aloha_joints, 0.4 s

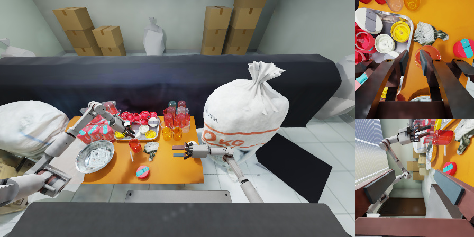R joints 109 -84 -107 -67 101 77 -6, 443 31 221, 0 100 -1, 0 -1 -100, 77. L joints -115 -65 120 -98 -48 90 43, 612 319 146, 11 -34 -93, -97 -22 -3, 24. Torso joints 193. Base. Camera 115 -1 842, 68 1 -73, 0 -100 0
[-2.001, -1.140, 2.091, -1.715, -0.833, 1.578, 0.756, 0.31, 1.905, -1.474, -1.865, -1.175, 1.767, 1.341, -0.102, 0.99, 0.193, 0.000, 0.000, 0.000]

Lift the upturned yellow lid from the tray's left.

[-2.122, -1.097, 2.130, -1.497, -0.832, 1.621, 0.912, 0.30, 1.905, -1.474, -1.865, -1.175, 1.767, 1.341, -0.100, 1.00, 0.193, 0.000, 0.000, 0.000]
